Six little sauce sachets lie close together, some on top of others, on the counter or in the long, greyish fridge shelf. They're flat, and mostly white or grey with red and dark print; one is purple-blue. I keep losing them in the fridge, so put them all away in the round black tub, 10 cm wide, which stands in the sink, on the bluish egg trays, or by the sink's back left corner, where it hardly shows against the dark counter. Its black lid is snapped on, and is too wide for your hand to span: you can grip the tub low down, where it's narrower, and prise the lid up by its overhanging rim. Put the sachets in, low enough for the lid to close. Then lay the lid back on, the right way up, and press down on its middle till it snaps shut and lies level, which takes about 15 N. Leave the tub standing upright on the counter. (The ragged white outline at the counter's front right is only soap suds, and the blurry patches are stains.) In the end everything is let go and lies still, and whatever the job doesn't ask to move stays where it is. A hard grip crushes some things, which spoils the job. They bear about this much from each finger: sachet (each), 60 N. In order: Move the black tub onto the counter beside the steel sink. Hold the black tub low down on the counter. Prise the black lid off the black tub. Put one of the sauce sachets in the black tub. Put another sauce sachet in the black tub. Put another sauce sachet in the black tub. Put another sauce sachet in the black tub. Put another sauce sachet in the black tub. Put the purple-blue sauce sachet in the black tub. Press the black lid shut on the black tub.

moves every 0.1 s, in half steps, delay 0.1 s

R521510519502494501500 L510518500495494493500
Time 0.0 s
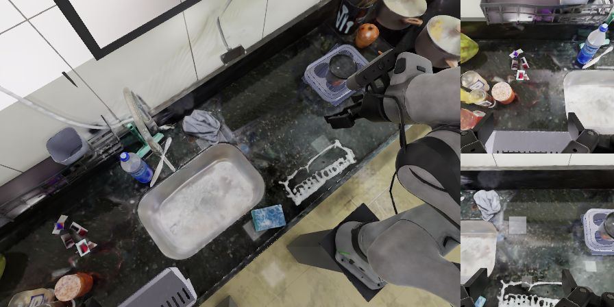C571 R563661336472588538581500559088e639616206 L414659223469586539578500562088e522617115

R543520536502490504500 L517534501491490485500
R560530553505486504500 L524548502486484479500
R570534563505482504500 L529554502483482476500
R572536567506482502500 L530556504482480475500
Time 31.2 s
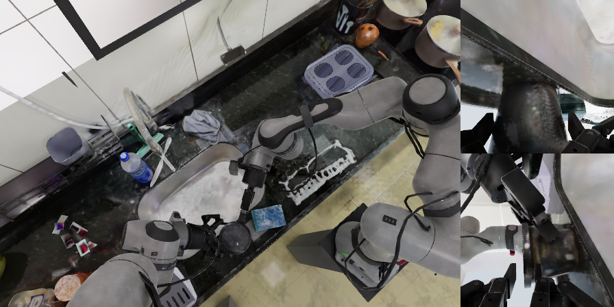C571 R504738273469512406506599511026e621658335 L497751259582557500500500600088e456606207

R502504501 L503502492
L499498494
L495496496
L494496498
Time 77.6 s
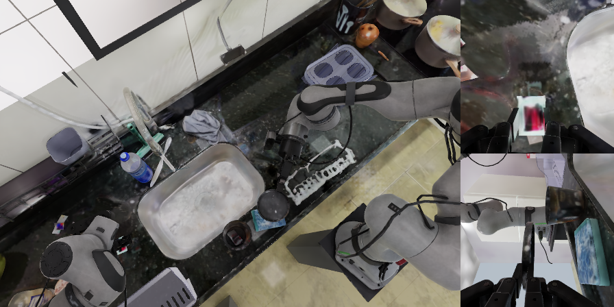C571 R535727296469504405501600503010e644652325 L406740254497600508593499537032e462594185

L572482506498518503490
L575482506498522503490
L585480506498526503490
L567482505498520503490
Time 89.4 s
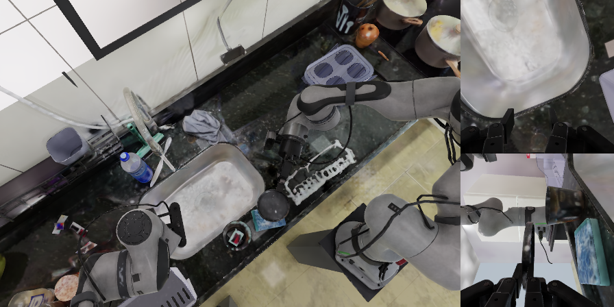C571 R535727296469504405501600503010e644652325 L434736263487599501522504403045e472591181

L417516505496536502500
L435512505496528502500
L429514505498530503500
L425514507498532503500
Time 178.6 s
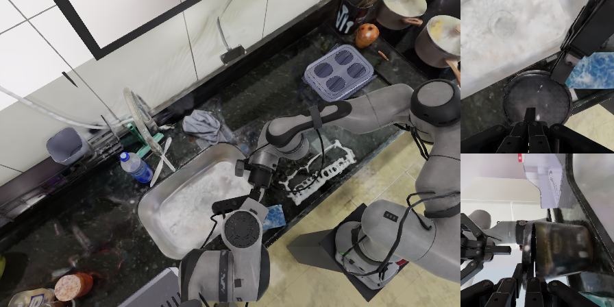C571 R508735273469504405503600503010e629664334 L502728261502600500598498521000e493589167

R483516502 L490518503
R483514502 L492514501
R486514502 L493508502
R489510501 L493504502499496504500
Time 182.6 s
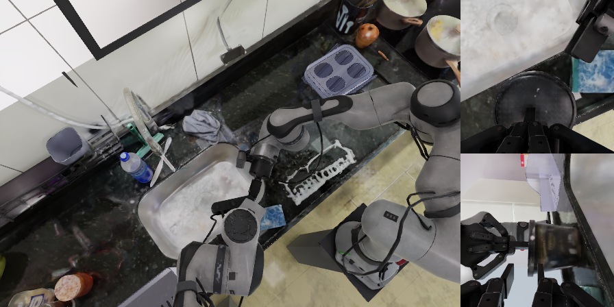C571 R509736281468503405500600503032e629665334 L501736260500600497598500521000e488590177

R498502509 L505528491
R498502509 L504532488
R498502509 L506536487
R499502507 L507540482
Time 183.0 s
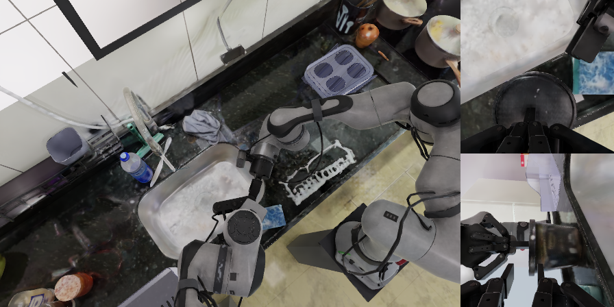C571 R510736281468503405500600503032e629665334 L501737261499600499598502520000e488590177

R499502504 L506542479
R499504502 L506540479501496496500
L507534482
R498502499 L508534481501496496500
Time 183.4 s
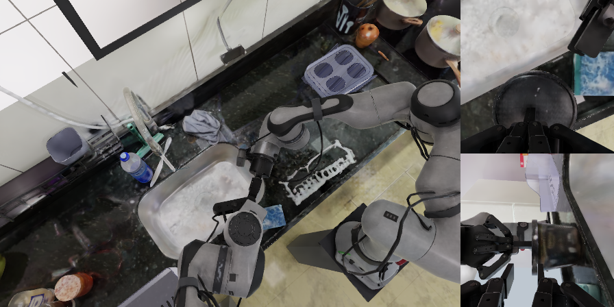C571 R510736282468503405501600503032e629665334 L501738261498600499598502520000e488590178

L508534481
L508534481
L508534481
L508534481
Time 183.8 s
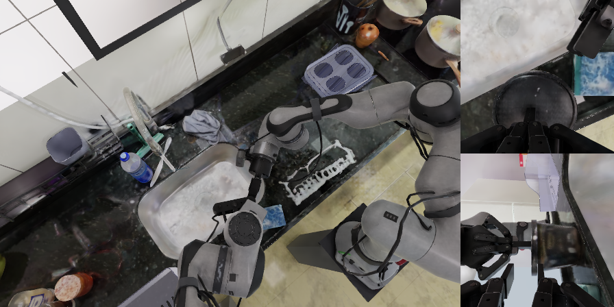C571 R509736282469504405502600503032e628665334 L501738261498600499598502520000e488590178

L508534481
L508534481
R508494525 L506522487
R517486549 L503510492
R522470571500502500516 L501496496
R525454581500502500516 L501482498
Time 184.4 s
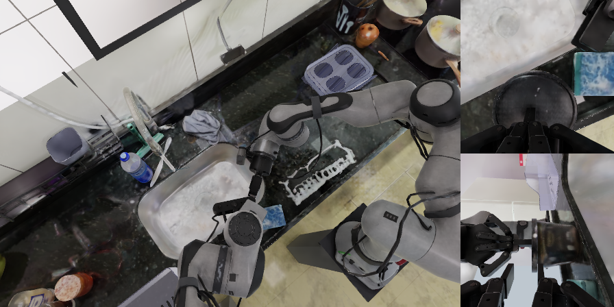C571 R511736285470504405502600503033e629664334 L501738261498600499598502521000e488590178

R522448571499502502514 L500476500
R525430578499504502527 L493442499501500498514
R525414584497504500523 L485412496503500500514
R517430562497504500520 L475392493504500501540
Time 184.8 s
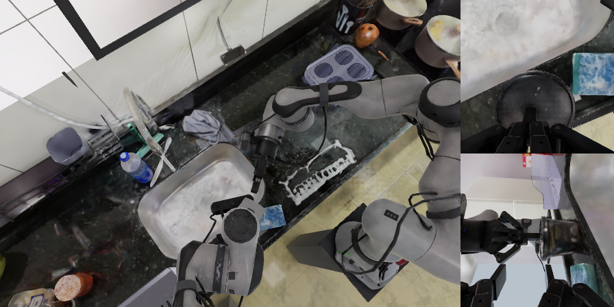C571 R515728297470505405502600505056e631660332 L500735261501600498597500522006e489590175

R510454539497504500510e520488491 L470386489506502502540
R502478514496504502500e512500494 L470392486506502502537
R497488500493504502500 L478418485506502502531
R494492498493504502500 L484432485506502499540
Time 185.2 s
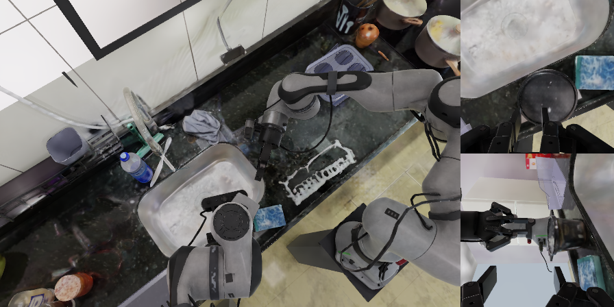C571 R517722304470507405502600506071e633656331 L495720261499600498597501522032e495589163

R494492498493504502500 L491444485504502498540
R494492498493504502500 L493450487504502495540
R496494499495504503500 L496456489504502495534
R497498498 L500462490504502495526
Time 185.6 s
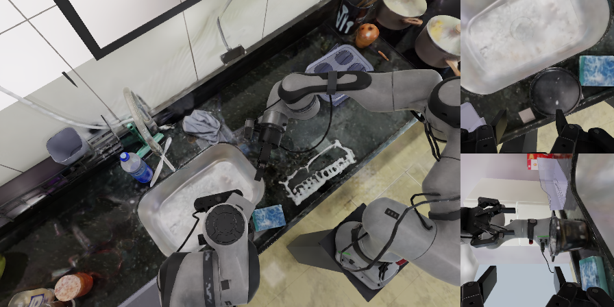C571 R517721304470505405502600505071e633656331 L491713260498600498597502522067e498590155

L505468491504502495517
L506472492504502495509
L508474493
L508476493
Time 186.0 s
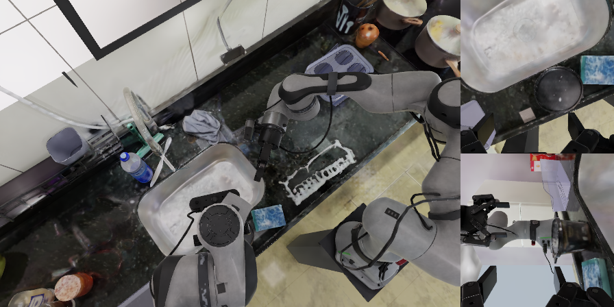C571 R516721304469503405501600503071e634658331 L489709259498600498597502522088e499591152

L508476493
L509480495
L512486494
L514490496
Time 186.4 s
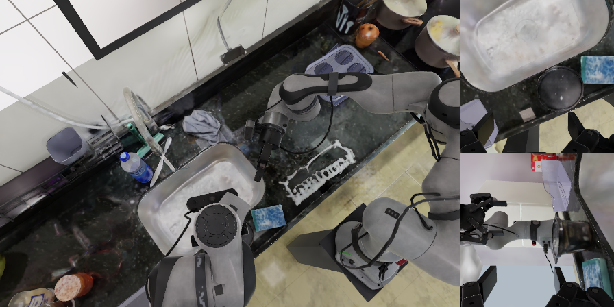C571 R517721303469502405501600502071e634658331 L488706259498600499597502522088e499591151

L515492494
L515494494
L515494494
L512494494
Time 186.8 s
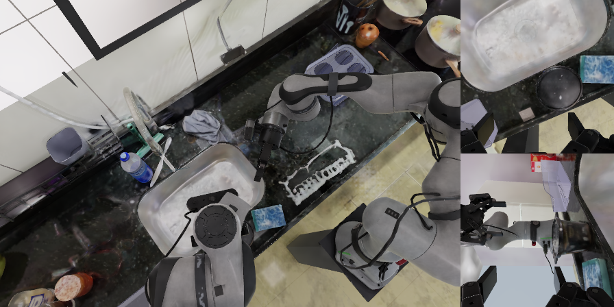C571 R516721303468503405501600502071e634658331 L489706259499600499598501522088e499591150

L507496495
L501500496
L498504496
L497506495
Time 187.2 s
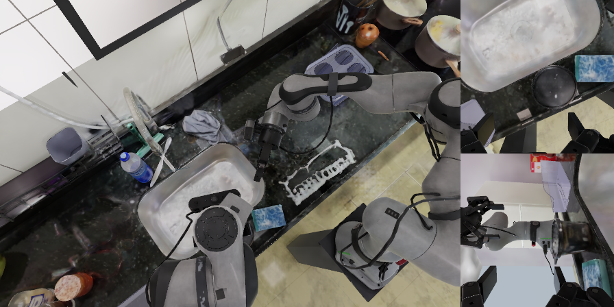C571 R516721303468503405501600503071e634658331 L490704259501600500598499521088e499591148

L497506498
hold
hold
L501500506
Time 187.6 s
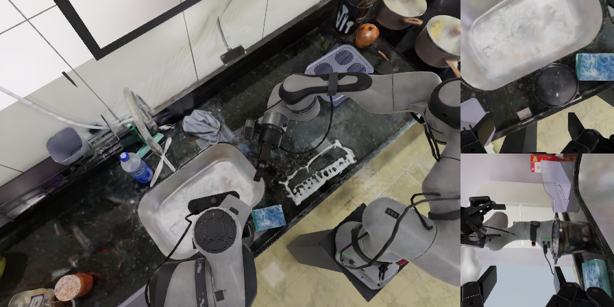C571 R516721303468503405501600503071e634658331 L490705258501600499598500521088e500592148

L501500506
L501500506
L501500506
L501500506
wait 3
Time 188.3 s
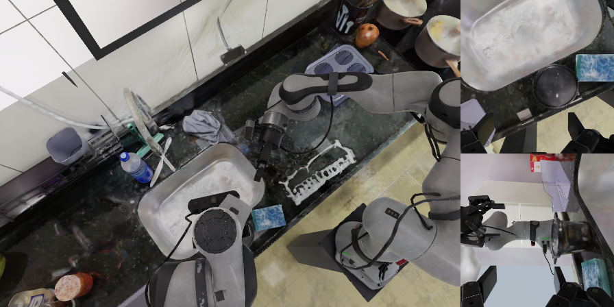C571 R516721303468503405501600503071e634658331 L490705259500600500598500521088e500592148

hold
hold
hold
hold
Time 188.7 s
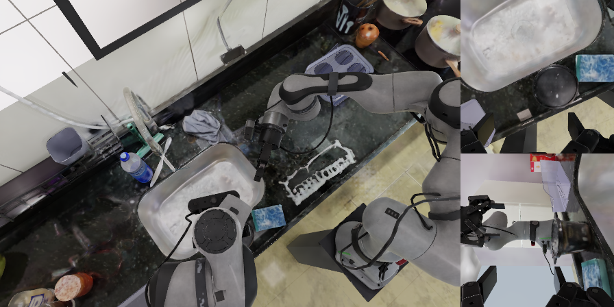C571 R516721303468503405501600503071e634658331 L490705259500600500598500521088e500592148

hold
hold
hold
hold
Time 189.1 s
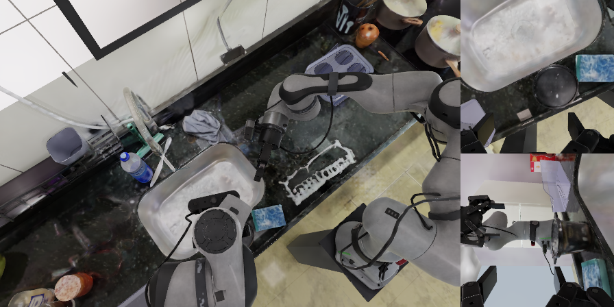C571 R516721303468503405501600503071e634658331 L490705259500600500598500521088e500592148

hold
hold
hold
hold
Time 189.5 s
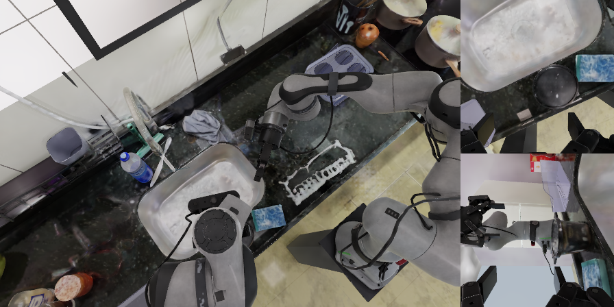C571 R516721303468503405501600503071e634658331 L490705259500600500598500521088e500592148

done
